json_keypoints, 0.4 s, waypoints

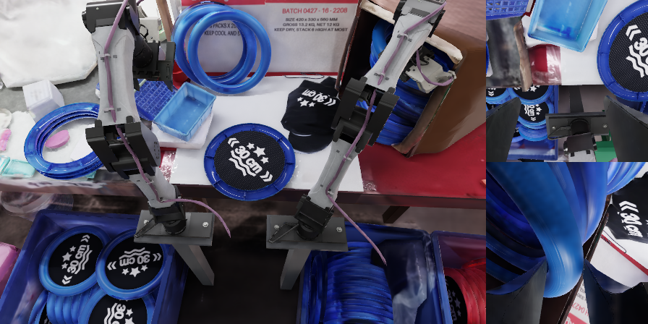R 406 -414 284, 36 -29 -89, -48 76 -44, 37. L 271 231 311, 43 -2 -90, -3 -100 1, 87. Camera -313 -55 872, 53 6 -84, 5 -100 -4
{"right": {"points": [363.1, -379.8, 390.2, 419.4, -436.2, 296.0, 392.1, -392.8, 271.0]}, "left": {"points": [218.6, 233.4, 419.3, 269.3, 177.5, 311.8, 272.0, 284.4, 310.7]}}

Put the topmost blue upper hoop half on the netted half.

{"right": {"points": [364.9, -383.5, 389.4, 410.7, -424.1, 285.7, 401.0, -408.8, 277.3]}, "left": {"points": [218.6, 233.4, 419.4, 269.4, 177.5, 311.9, 272.1, 284.4, 310.8]}}
